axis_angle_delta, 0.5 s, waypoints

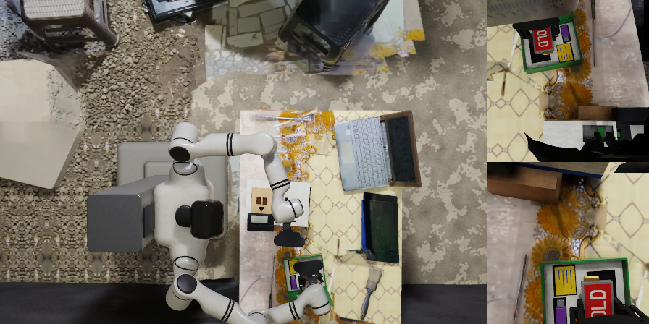R 431 -260 58, 2 0 -100, 99 12 2, 48. L 324 -40 120, -1 -22 -97, -100 5 0, 11. Camera 201 215 1998, -1 -3 -100, 100 0 -1

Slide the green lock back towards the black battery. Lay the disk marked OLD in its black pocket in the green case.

right position: 1.7 0.2 -0.3; rotation: 0.07 -0.37 0.93 1.0; gripper: 3.3
left position: 0.0 0.0 0.0; rotation: -0.04 0.04 1.00 0.7; gripper: 1.1
